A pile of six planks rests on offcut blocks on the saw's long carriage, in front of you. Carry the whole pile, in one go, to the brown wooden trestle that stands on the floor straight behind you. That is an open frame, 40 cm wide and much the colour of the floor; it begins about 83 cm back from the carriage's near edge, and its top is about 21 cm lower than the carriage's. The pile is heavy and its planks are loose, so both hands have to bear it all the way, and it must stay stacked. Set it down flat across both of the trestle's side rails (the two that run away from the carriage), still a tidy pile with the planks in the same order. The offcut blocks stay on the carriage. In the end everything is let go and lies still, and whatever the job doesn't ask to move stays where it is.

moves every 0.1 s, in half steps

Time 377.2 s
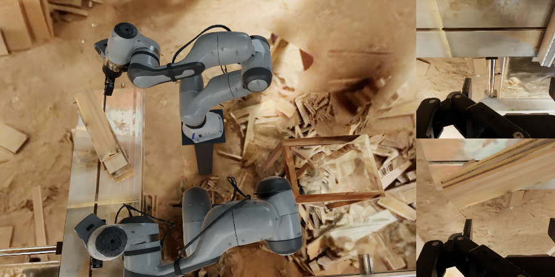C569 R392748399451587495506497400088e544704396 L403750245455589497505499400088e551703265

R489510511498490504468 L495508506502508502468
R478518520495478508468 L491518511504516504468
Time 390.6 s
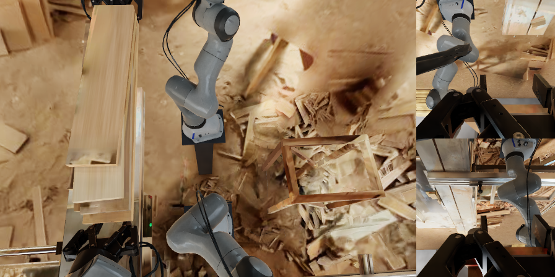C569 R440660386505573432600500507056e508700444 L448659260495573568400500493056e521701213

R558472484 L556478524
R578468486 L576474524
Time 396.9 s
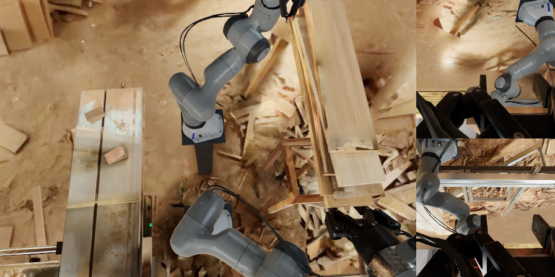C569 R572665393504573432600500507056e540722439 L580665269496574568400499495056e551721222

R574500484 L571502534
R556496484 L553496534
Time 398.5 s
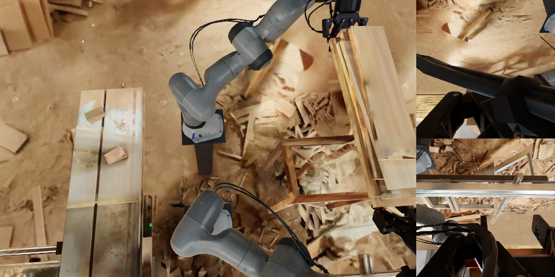C569 R613691396503573432600501506056e546733438 L621691272496574567400499495056e558733224

R556536486 L551534533
R544524484492500499500 L539522534
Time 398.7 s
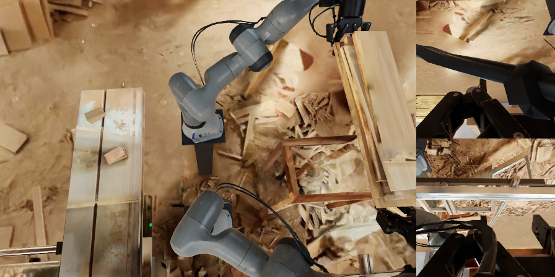C569 R619696396503573432600501506056e547736438 L627697273495574568400498495056e559736225

R538522486494500497500 L533516534
R540522486 L535518534
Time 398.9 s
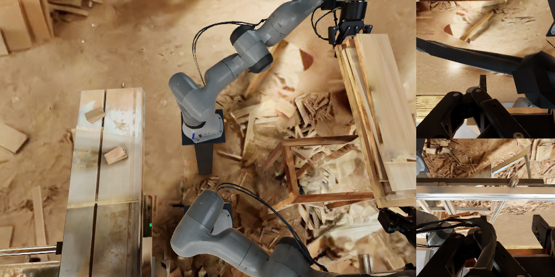C569 R622700396504573432600501506056e547738438 L630700273496574567400499495056e559737225

R552538485 L549536533e506518501
R542526484492500499500e502512504 L537526534506498499500e504514498
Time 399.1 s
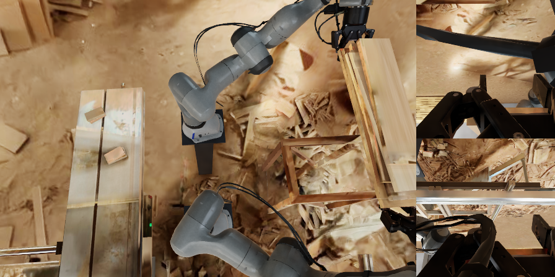C569 R627705397504573432600501507056e548740438 L635706273495574568400499495056e560740224

R536524484492502499500e499510506 L531518531
R536524486 L529520533
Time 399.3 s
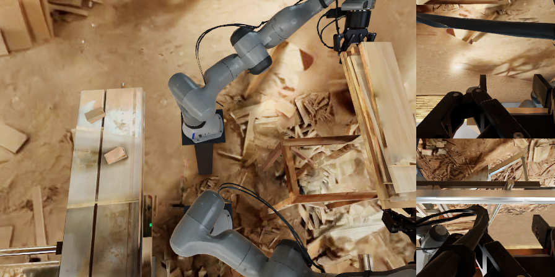C569 R630709396504573431600501506056e548741439 L638709273496573568400499495056e560741224

R545538491 L544538537
R540528486 L535526534
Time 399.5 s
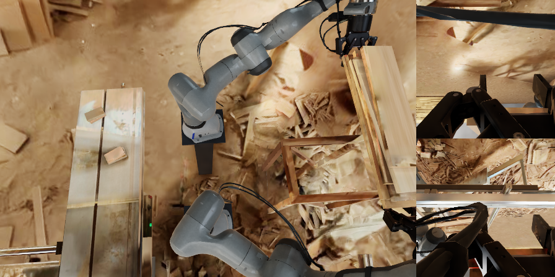C569 R635715397504573431600501506056e548743439 L643716274496573568400499495056e561744224

R536524484 L529520531
R536528486 L531522531e500502500
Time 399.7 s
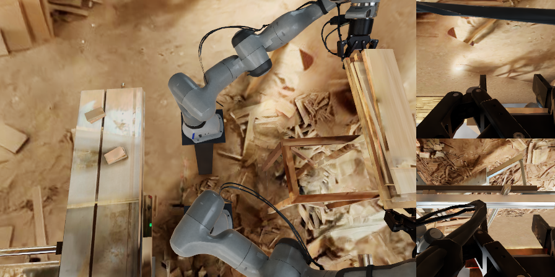C569 R638718397504573432600501506056e549744439 L646719274496574568400499495056e561745224

R546542487e500508504 L543540535e502508500
R536530486494500499500e497506506 L533526534506498501500
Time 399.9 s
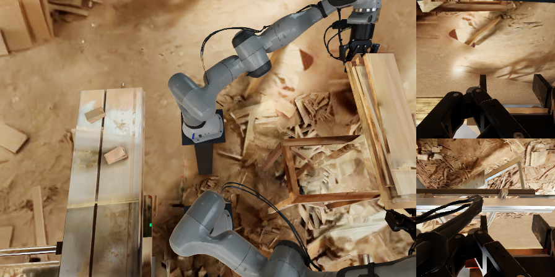C569 R643725397504573431600501506056e549746439 L651726274496573568400499495056e561746224

R530524485494500499500 L525518535506498499500
R529526489 L528524537
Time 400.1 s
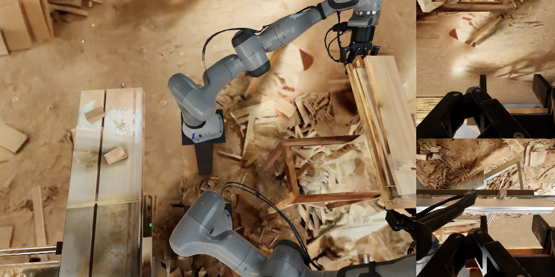C569 R645728398504573432600501506056e549747439 L653729275496573568400499495056e561747224

R544546486 L539544534
R536534486492500499500e502506500 L529528533e502500502
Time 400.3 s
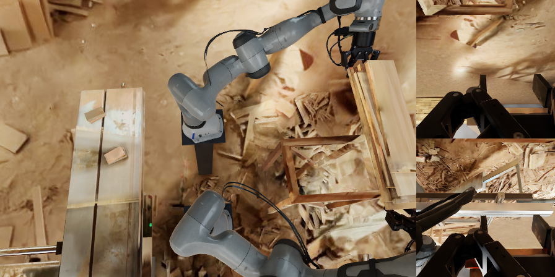C569 R650735398504572431600501506056e549748439 L657736275496573568400499495056e562750224

R530526485494500499500e498502504 L525520533e498492500
R528528487 L523522535
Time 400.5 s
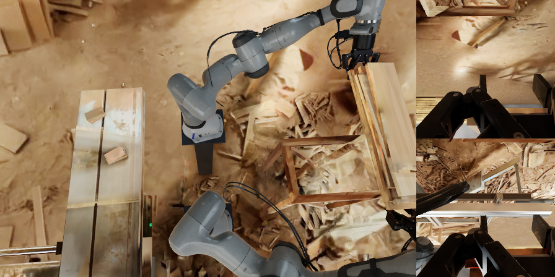C569 R652739398504572431600501506056e549749440 L660739276497573568400500495056e561750223

R535546488 L530544535506496501500
R531534487492500499500 L527530535508498501500
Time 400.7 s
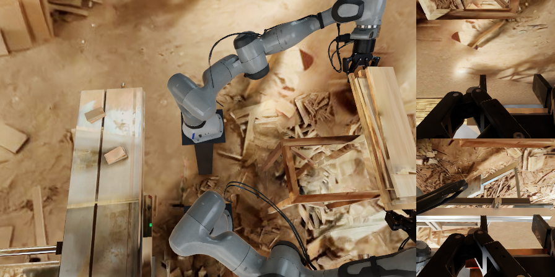C569 R656745399504572431600501506056e549750439 L663747276496572569400499495056e562751224

R526530487492500499500e498508504 L521524534506498499500e502500504
R524532486494500497500e495502508 L519524534e498496498
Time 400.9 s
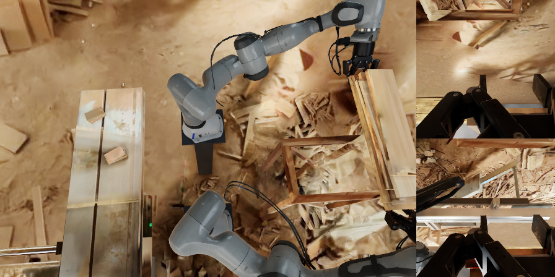C569 R658750399504572431600500506056e549751439 L666750276496572569400499495056e562752224

R528548487 L523544535506498499500
R522534486494500499500 L517532534506496501500
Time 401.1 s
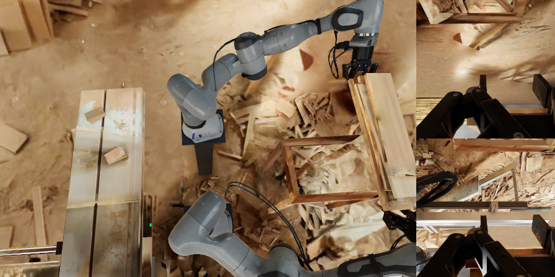C569 R661757399504572430600500506056e549753440 L668757277496572569400499495056e562754223

R518532486492500499500 L513528533506496501500
R517536488494500499500 L512530535506498499500e500502498
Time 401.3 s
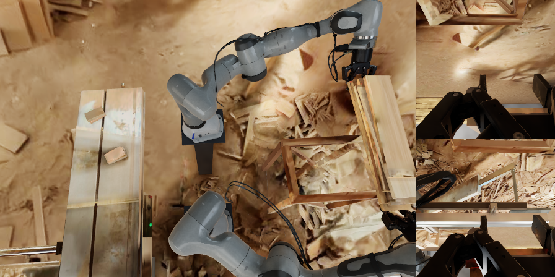C569 R662761400504571430600500506056e549755440 L670762277496572569400499495056e562755224

R519554488494500499500e495510510 L516548536506498499500e497510492
R514540485492500499500e493500511 L511534533508498499500
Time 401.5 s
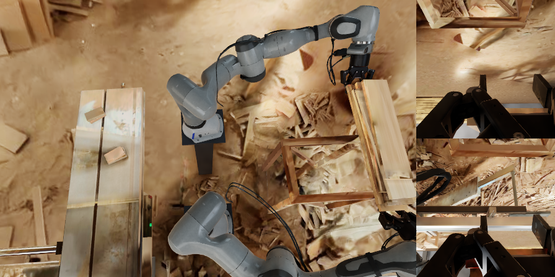C569 R664769400504571429600500506056e549757440 L672770277496571570400499495056e561757222

R505530486492500499500 L500524534506496501500
R501534492 L498530540506496501500
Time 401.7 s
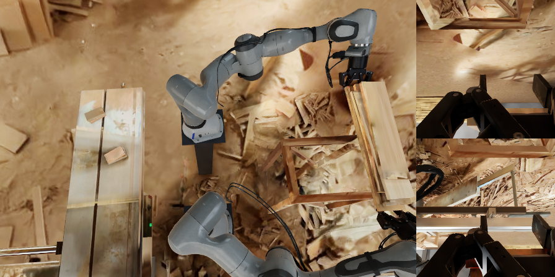C569 R665773400504570429600500506056e548758442 L672774278496571570400499495056e561759222

R505556488494500499500 L498554536506498499500e490522483
R506542485492500499500e488514515 L501538532508498499500e488508481
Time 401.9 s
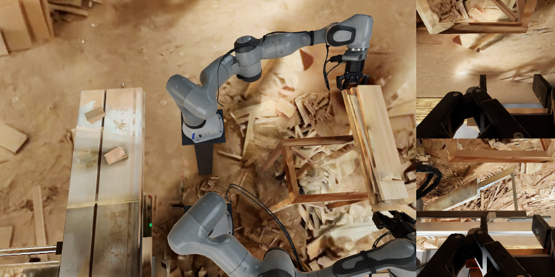C569 R665781401504570428600500506056e547761443 L673782278496571571400499495056e560762221

R495532485492500499500e481506524 L489524533508498499500
R489532491 L484524537506496501500
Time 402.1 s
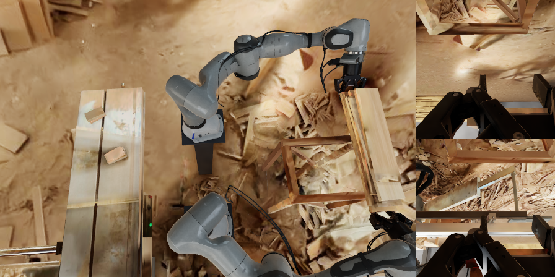C569 R665785401504569428600500506056e545762445 L672786279496570571400499495056e558763218

R486552495494500499500 L484550539508498499500
R493540487490500499500 L489540533508498499500e484512478
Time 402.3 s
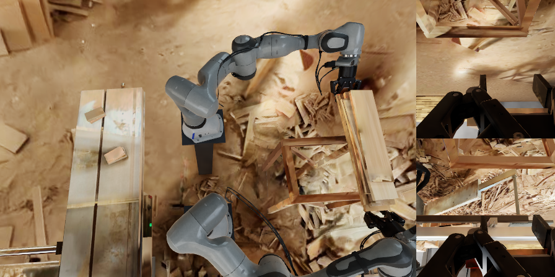C569 R663793402504569427600501506056e543765447 L671794280496569572400499495056e557766216

R489532487492500499500e477510524 L481526530508498499500
R481528492494500499500e471502531 L474522534506498501500
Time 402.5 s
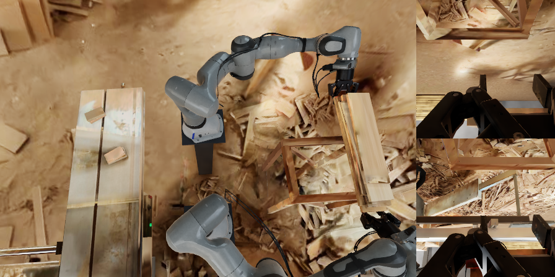C569 R662797401504568427600501506056e541767449 L670798280496569572400500495056e555767213

R474550497492498499500 L470544539508498501500
R483536494492498499500 L476536534508498501500
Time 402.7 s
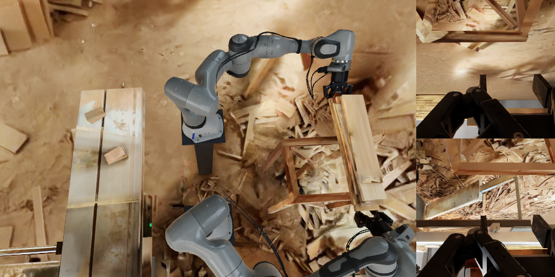C569 R660805403504567426600501506056e538768452 L667805281496568573400499495056e552769211

R483528490492500499500 L477524528508498499500
R479528494e475494524 L475524532508498499500e484494480
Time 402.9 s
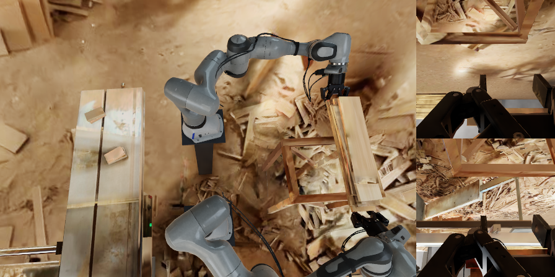C569 R658809403504567426600501506056e536770454 L666809281496567574400500495056e550770209

R470546501494500499500e465500529 L466546537508498501500e478498476
R476534498494498499500 L472532533506498501500
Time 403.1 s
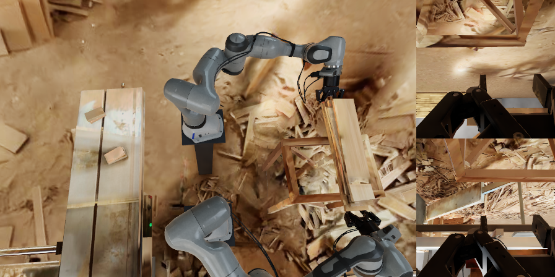C569 R655816404503566425600501506056e533770456 L663817283496567574400499495056e548771207

R482526498494498497500 L477522532
R482530498 L475528532
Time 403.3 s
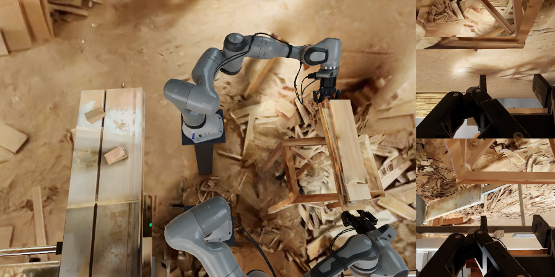C569 R653820405504566425600501506056e530771458 L661820284496567574400499495056e547772205

R476548503e476494518 L468548535506498501500e487494487
R480534500492500499500e480484516 L475534532506498499500e491480487
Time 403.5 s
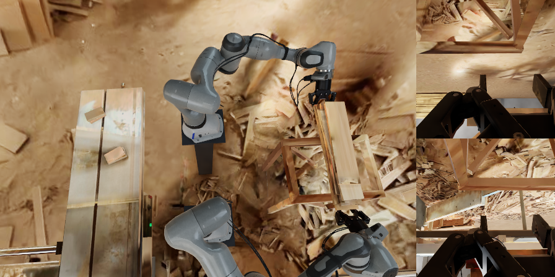C569 R650827406504566425600500506056e528772459 L658828285496566575400500495056e545772204

R486516497494500499500 L481514528
R492508497 L485504527
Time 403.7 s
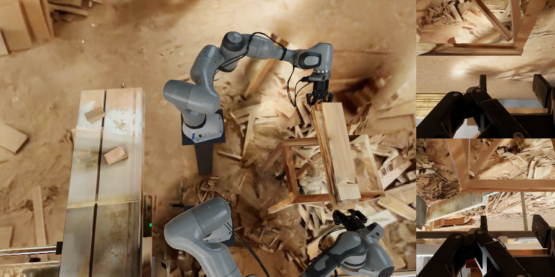C569 R649830407504565424600501505056e527771460 L657830286496567574400500495056e545771203

R490516497 L483516528506498501500e502484498
R490514497e493478507 L485516529506498501500e504474498
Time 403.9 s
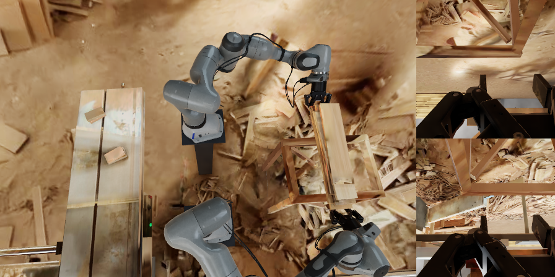C569 R647834407504565424600501505056e527771460 L655834286496566575400500495056e544770203

R495502493e497464508 L487500525
R498494496 L491490525
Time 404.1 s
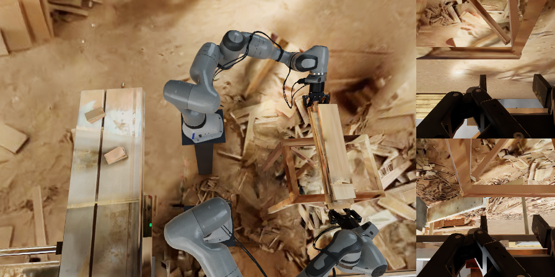C569 R646835408504565425600500506056e526768461 L654835287496566575400500495056e545768203

R499492494 L491496525
R497500492494498499500e502480500 L492498523e508466503
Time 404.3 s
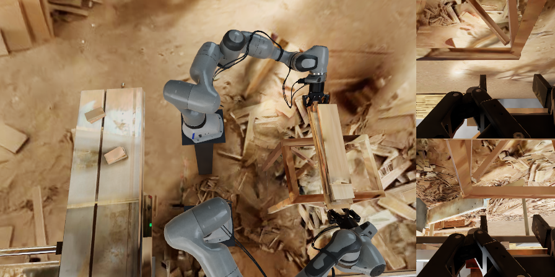C569 R646837408504565424600500506056e526766461 L654837287496566575400499495056e545767203

R497498494e504470500 L492496523e512456505
R499492494 L494492523
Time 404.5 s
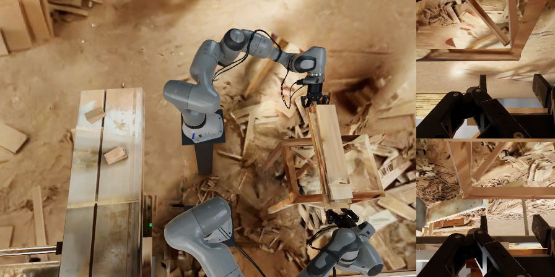C569 R645838409504565424600500506056e526764461 L653838287496566575400500495056e545764203

R503488492 L496488524
R503490490 L496490522506498501500
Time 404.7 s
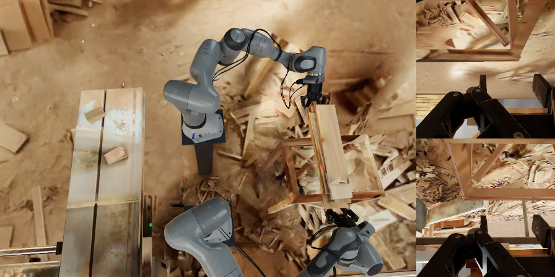C569 R645839409504565424600501506056e526763461 L653839288496566575400499495056e546763203

R505486490e506486497 L496486520e506484505
R505480490e506482497 L498480522e506480505
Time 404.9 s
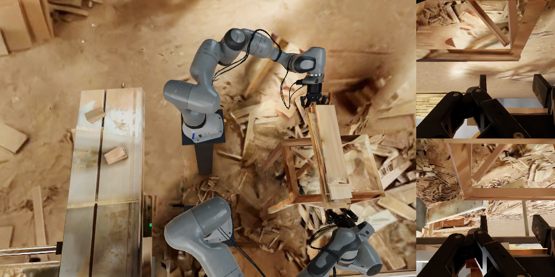C569 R645839409504565424600500506056e527763461 L653839288496566575400500495056e546763203

R505480490 L498480520
R505482490 L498482520
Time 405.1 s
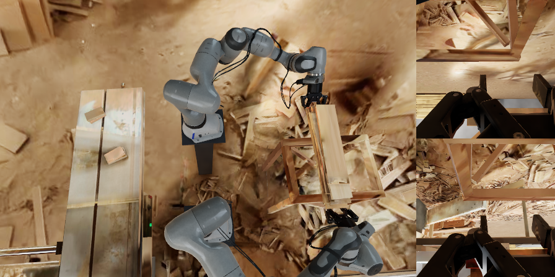C569 R645839409504565425600500506056e527761461 L653839288496566575400500495056e546761204

R503484490 L496484520
R503482490 L498482520
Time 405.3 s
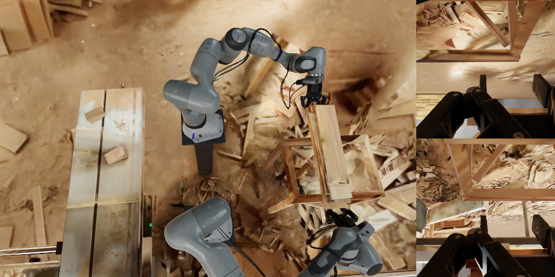C569 R645839409504565424600500506056e527762461 L653839287496566575400499495056e546761204

R505480490 L498482520
R505480490 L498482520
R505480490 L498482520
R505480490 L498482520
R505480490 L498482520
R505480490 L498482520
R497504494 L489506525
R488530497 L483530528
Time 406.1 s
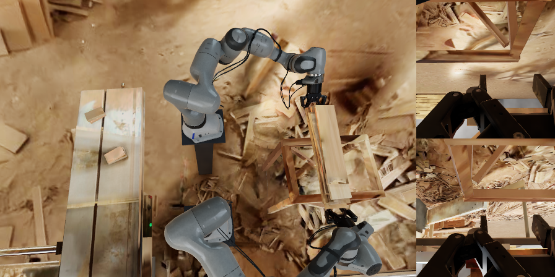C569 R644842409504566425600501506056e527763461 L652842288495566575400499495056e546763204

R484552500 L477552532
R486554501e504506498 L479554532e511502511
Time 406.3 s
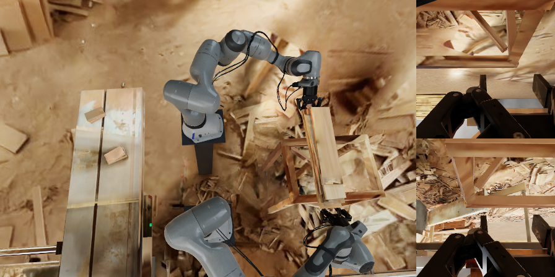C569 R641850410504565424600501506056e526765461 L650850289495566575400499495056e546765204

R490544499e511494493 L483544530e515490514
R494542499 L487544529
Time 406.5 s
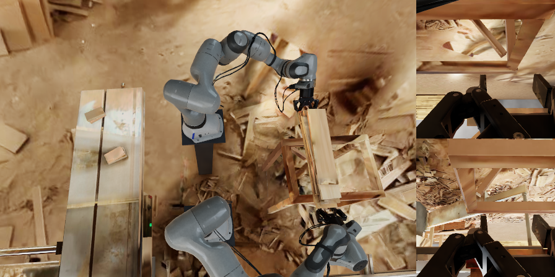C569 R640856411504565424600500506056e527765461 L648856290496566575400499495056e547765205

R494546497 L487546529
R492552495 L485552527
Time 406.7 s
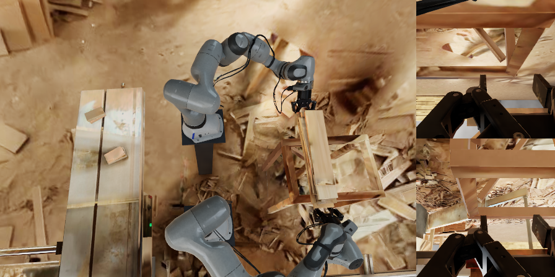C569 R638863412504565424600501506056e528768460 L646863291495566575400499495056e548768206

R496556496e520516484 L489554527e518510522
R502550496e528506479 L495550526e525504529
